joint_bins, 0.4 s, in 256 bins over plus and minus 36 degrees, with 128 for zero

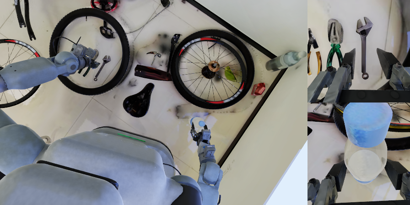R joints -123 70 52 112 15 -9 -25, 212 -342 179, 68 19 -71, 26 -97 -1, 60. L joints 15 -23 63 -95 -91 28 -21, 405 338 125, 30 -7 -95, -25 -97 0, 37. Camera 209 -73 1204, 5 1 -100, 27 -96 1

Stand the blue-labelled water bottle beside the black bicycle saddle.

136 131 112 140 117 113 139 48 128 128 128 128 128 128 128 97
